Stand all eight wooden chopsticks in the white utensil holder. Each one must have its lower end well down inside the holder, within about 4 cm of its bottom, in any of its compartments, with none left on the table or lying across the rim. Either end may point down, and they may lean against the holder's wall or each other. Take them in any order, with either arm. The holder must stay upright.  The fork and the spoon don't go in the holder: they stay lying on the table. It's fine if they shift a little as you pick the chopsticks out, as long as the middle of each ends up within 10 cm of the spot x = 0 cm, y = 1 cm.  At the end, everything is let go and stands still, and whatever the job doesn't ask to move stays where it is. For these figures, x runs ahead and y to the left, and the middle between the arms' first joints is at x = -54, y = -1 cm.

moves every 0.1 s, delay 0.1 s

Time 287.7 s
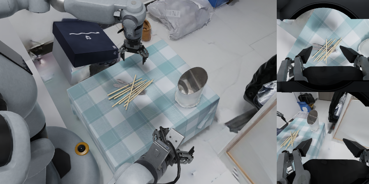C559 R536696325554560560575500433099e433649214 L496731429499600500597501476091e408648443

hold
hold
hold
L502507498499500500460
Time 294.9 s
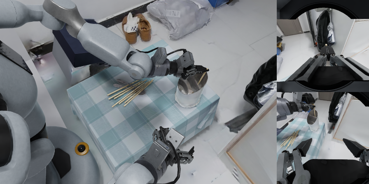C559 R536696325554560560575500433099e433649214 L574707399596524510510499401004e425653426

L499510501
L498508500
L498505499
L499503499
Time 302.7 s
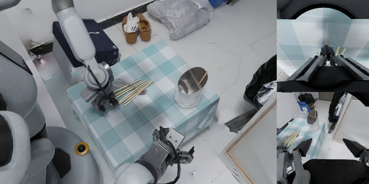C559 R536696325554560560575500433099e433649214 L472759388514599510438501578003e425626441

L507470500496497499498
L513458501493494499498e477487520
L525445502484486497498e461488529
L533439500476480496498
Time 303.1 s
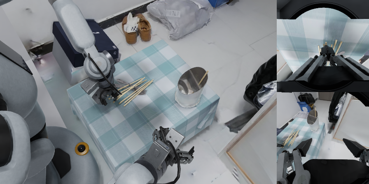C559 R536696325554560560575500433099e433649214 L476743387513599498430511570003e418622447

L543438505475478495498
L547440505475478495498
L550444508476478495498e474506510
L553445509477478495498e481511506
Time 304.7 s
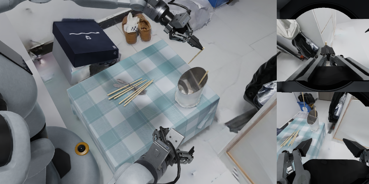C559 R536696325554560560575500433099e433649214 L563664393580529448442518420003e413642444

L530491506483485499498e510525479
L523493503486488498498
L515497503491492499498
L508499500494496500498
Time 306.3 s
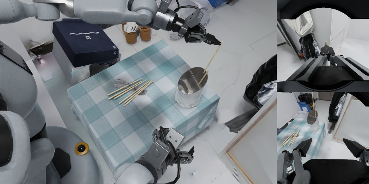C559 R536696325554560560575500433099e433649214 L574664396590516460459499409004e416653434

L495544501
L495547501
L495549502
L495550502
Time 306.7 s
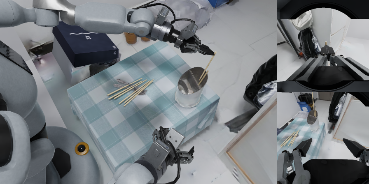C559 R536696325554560560575500433099e433649214 L572681396590516459459499409004e415658431

L495550503
L495551502
L495544503
L495538503
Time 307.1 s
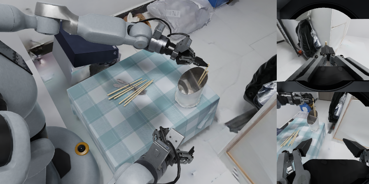C559 R536696325554560560575500433099e433649214 L570700397590517459459499409004e416662426

L497526503
L498520501
L499512500
L498508500
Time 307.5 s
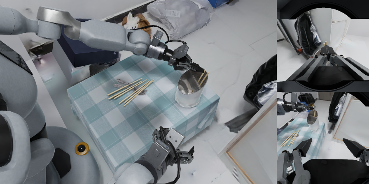C559 R536696325554560560575500433099e433649214 L570707398590517460459499409004e417664423

L498504500
L499502499
L499502499
L499501498
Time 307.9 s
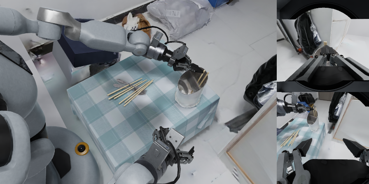C559 R536696325554560560575500433099e433649214 L570708398590517460460499409004e417664423

L499501498
hold
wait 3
L500500500500500500514
L500500500500500500511
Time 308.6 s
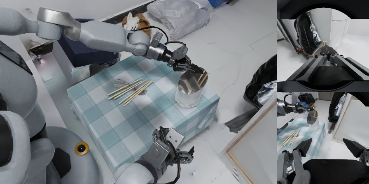C559 R536696325554560560575500433099e433649214 L570708398590517459459499409005e417664423

L500500500500500500508
hold
hold
hold
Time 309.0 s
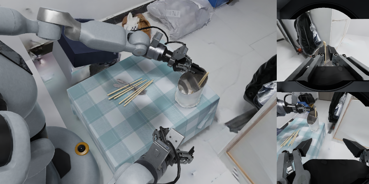C559 R536696325554560560575500433099e433649214 L570708398590517459459499409013e416664423

hold
L492497503
L484494506501500501500
L470495511504500506500
L460494509506502511500
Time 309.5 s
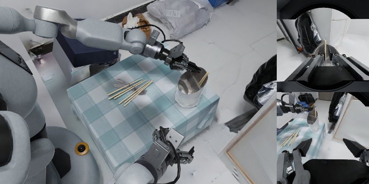C559 R536696325554560560575500433099e433649214 L563709402589523461460500408013e409663430

L449497507509503516540
L443501506511504519540
L443503505511504519539
L444508506510504519520
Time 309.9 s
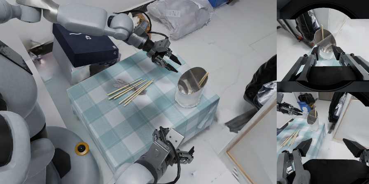C559 R536696325554560560575500433099e433649214 L539713408577552464457501410054e394657443

L443515506510504518508
L444518508510503518500
L445522507510503519500
L447523507510503518500
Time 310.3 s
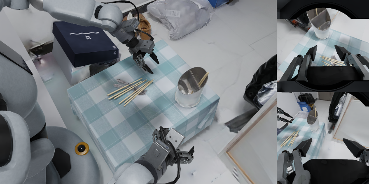C559 R536696325554560560575500433099e433649214 L515723412557577471453502412062e387647452

L447528509511503519500
L447531509511503520500
L455530511511503519500
L461529513511502518500
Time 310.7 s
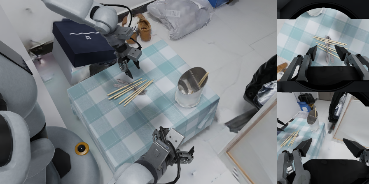C559 R536696325554560560575500433099e433649214 L494736415532593481449500414062e392632456

L471525511510502515500e545455495
L479521512509502512500
L489513510507501508500
L494508507504500505500e523484491
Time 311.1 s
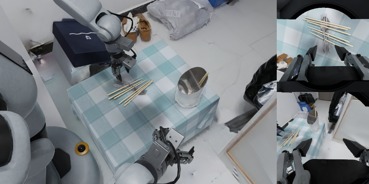C559 R536696325554560560575500433099e433649214 L483745417514599491447500415062e406617455

L499502505502500502500e514489495
L502499506
L502499503
L502499502
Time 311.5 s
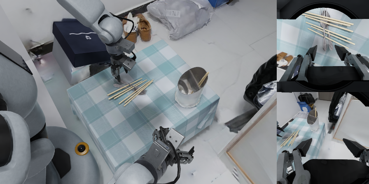C559 R536696325554560560575500433099e433649214 L483746418512599492447500415062e410615453

L502499501
L501499501
L501499501
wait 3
L501504501500500500464
L501509501500499500464
L502519500500498501474e515503492
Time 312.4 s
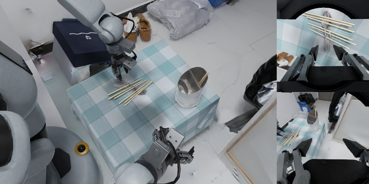C559 R536696325554560560575500433099e433649214 L484747419513599493448501415034e412615452

L502527498500497501492e520505488
L502524501
L501520502
L500515500
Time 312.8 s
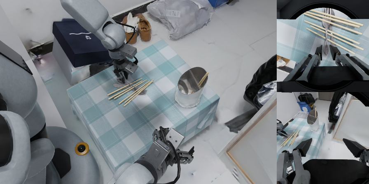C559 R536696325554560560575500433099e433649214 L485756419513599494450501413027e417617449

L500510499e514495491
L499506500e513491493
L500501503
L501500502500500500474
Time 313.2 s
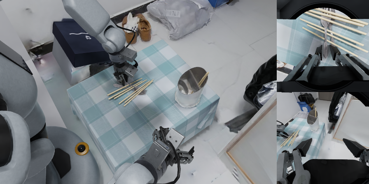C559 R536696325554560560575500433099e433649214 L485759418512599493450500413027e421617446

L500500500500500500474
L500500500500500500484
L500500500500500500492
L500500499500500500492
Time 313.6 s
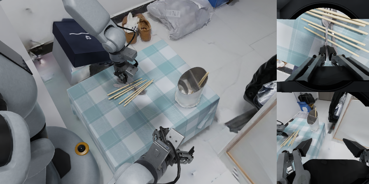C559 R536696325554560560575500433099e433649214 L485759418513599493450501413010e420617447

L500500499500500500492
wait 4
L496498502
L491496505
L483490511
L478486515e490474508
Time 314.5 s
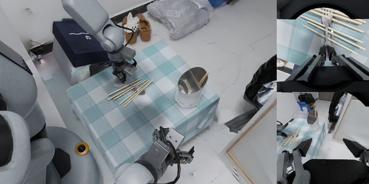C559 R536696325554560560575500433099e433649214 L482757420512599493450500413010e418614448

L485477517500492500492e489470508
L494470519500484500492
L513474517500478499492
L528482514500475499492e508494495
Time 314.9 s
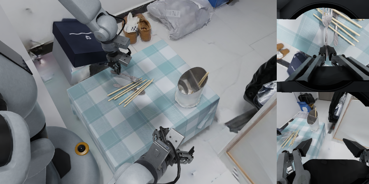C559 R536696325554560560575500433099e433649214 L479747428513599496470500405010e415607451

L536499512500476499492e522505487
L536513517502477500492
L523525513501486500492
L512529507500495500492
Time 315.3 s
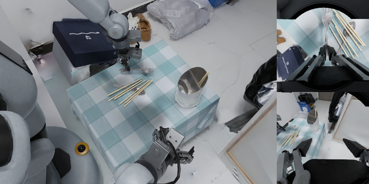C559 R536696325554560560575500433099e433649214 L492750431514599500498500400010e420610447

L503523505e512512490
L501516503e511505492
L501509504
L501505503
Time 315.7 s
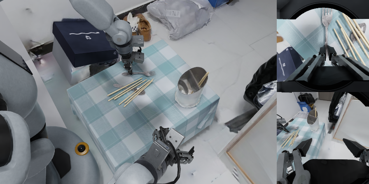C559 R536696325554560560575500433099e433649214 L493757432514599500500500400010e424615444

L499503501500500500514
L499502500500500500513
L500501500500500500510
hold
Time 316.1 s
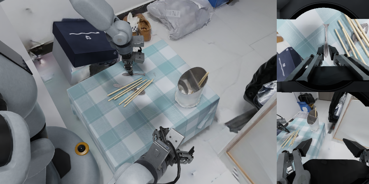C559 R536696325554560560575500433099e433649214 L493758432514599500500500400021e424615444

hold
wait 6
L499491499501501500500
L499482499501502500500
L499473495501511500500
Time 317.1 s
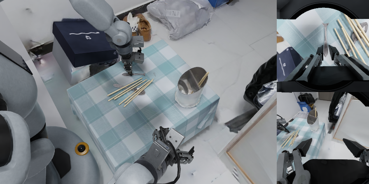C559 R536696325554560560575500433099e433649214 L493755431514599501499501400021e425612444

L498470492502520500500
L495475485503527501540
L493480483503531502540e512468489
L492484480503532502534e513471486
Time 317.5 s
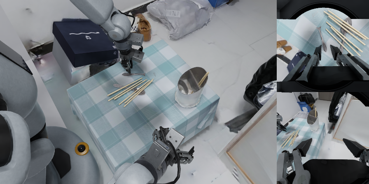C559 R536696325554560560575500433099e433649214 L491746426513599499462504407051e426602442

L492485483504532502516
L491489479504532502506
L491491478504532501500
L490494477503532502500e503492495
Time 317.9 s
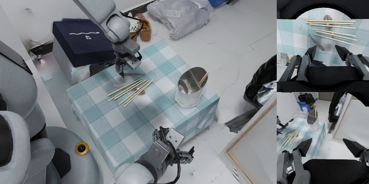C559 R536696325554560560575500433099e433649214 L488741419511599500424509436066e431593437

L489496477503532502500e500498499
L492498474503531501500
L490500472503532502500
L491500474504532502500e505502496
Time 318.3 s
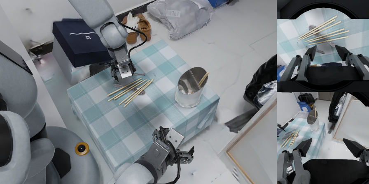C559 R536696325554560560575500433099e433649214 L484741409509600500403509479066e433591433

L490502478504531502500e500507502
L490505473502530502500
L491505474502532502500
L491506479503532502500e506507495
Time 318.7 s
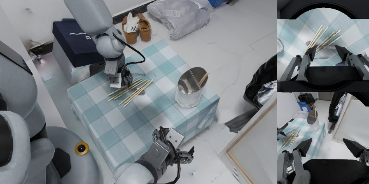C559 R536696325554560560575500433099e433649214 L480742399507600501404507527066e437592430

L493506484504532501500e501512502
L493508481502528501500
L493507482502525501500
L496505490502519501500e500511503
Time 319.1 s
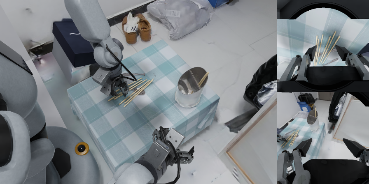C559 R536696325554560560575500433099e433649214 L478745394507600504424503565066e439594428

L497504493502515501500e495515510
L498503493500509501500
L500502494500506500500
Le495508508
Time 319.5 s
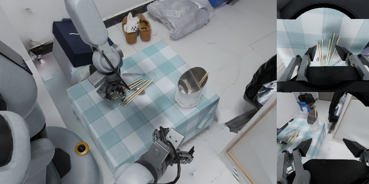C559 R536696325554560560575500433099e433649214 L477746392507600505435501576066e439598429

Le493508510
L499500498
L501499498
hold
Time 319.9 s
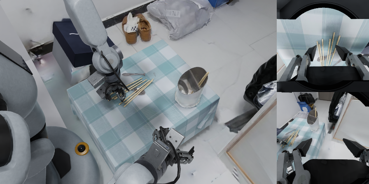C559 R536696325554560560575500433099e433649214 L477747392507600505436500577066e438600430

hold
hold
L501504501500500500480
L501509502500501500480
L502518502499501500485e491529512
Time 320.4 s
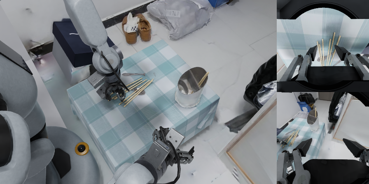C559 R536696325554560560575500433099e433649214 L477748392507600505436501577050e437602431

L501525503e488539515
L500524502
L502519500
L503513501e490525507
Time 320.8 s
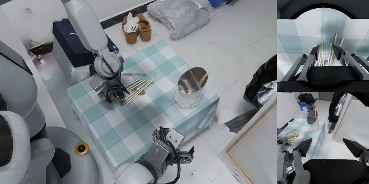C559 R536696325554560560575500433099e433649214 L478757393507600504437502577046e434613434

L500510502e486526511
L499506500
L501501498
L500501499500501500460
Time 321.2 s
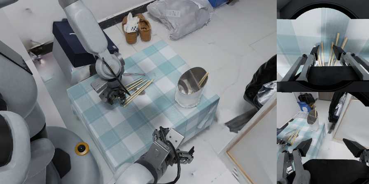C559 R536696325554560560575500433099e433649214 L478759393507600504437501577046e432618436

L500501500500501500460
L499501500500500500466
L499501500500500501485
hold
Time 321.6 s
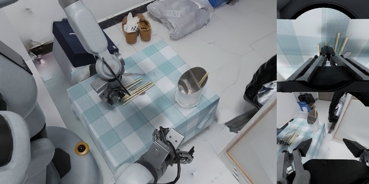C559 R536696325554560560575500433099e433649214 L478759393507600504437501578004e432618436

hold
hold
hold
hold
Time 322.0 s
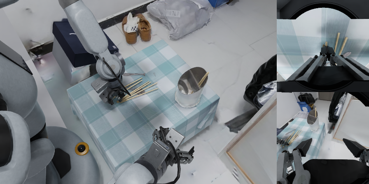C559 R536696325554560560575500433099e433649214 L478759393507600504437501578004e431618437

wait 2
L500493500
L500486500
L507470500497497499497e482493518
L513458500494494498497e474491525
L524446500485485496497
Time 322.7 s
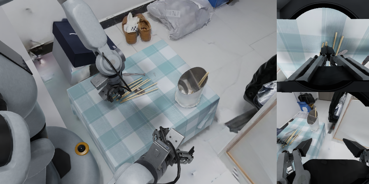C559 R536696325554560560575500433099e433649214 L479750394507600501434504575004e426615442

L531438497477480496497
L542436504476477495497
L546439504477477495497e465501520
L548442505478478495497e472508514
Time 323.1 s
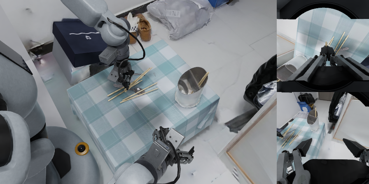C559 R536696325554560560575500433099e433649214 L493725392515594470415528545004e413612452

L548444506477478495497
L550447506478478495497
L553448508479478496497
L554450507479479496497
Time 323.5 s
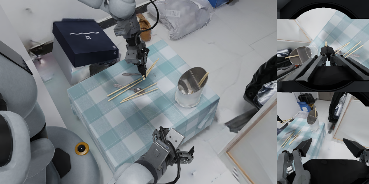C559 R536696325554560560575500433099e433649214 L512703391532579448408540505004e407616455

L555451508479479496497e501519497
L556453507478478496497e504523495
L556454506478478496497
L557457507478478496497
